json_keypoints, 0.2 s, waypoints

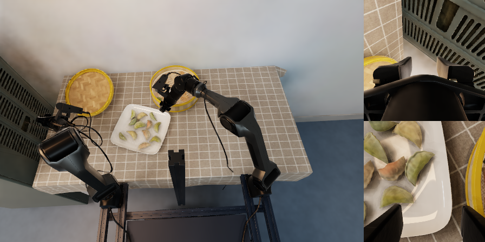R 371 75 104, 8 43 -90, 86 -49 -16, 45. L 319 572 148, 59 69 -41, -17 60 78, 42. Camera -167 14 936, 48 -2 -88, -6 -100 -1
{"right": {"points": [361.4, 22.9, 211.6, 343.0, 90.7, 109.0, 398.5, 58.9, 98.5]}, "left": {"points": [247.8, 488.5, 197.5, 313.7, 590.4, 172.6, 324.0, 553.3, 124.3]}}

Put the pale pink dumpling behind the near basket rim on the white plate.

{"right": {"points": [421.4, -8.4, 213.4, 406.7, 68.6, 117.9, 453.8, 35.8, 102.6]}, "left": {"points": [247.8, 488.4, 197.5, 313.7, 590.1, 172.2, 323.9, 553.6, 124.8]}}
